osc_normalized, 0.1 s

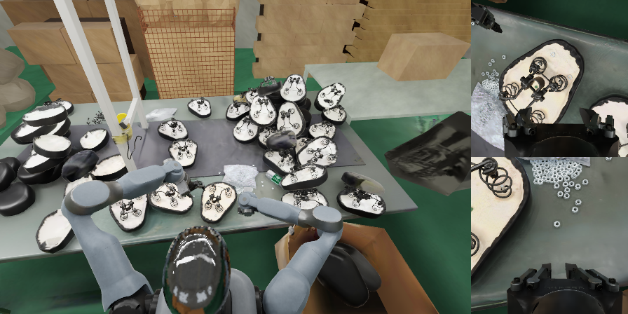R 529 -163 77, 31 -2 -95, -5 -100 0, 22. L 582 101 221, 26 -28 -92, -33 87 -36, 76. Camera -128 -61 1224, 70 -4 -71, -3 -100 2

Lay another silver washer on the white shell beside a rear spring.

[0.001, -0.078, -0.014, 0.004, 0.012, 0.021, 0.57, 0.040, -0.059, -0.016, 0.055, -0.022, -0.090, -0.45]
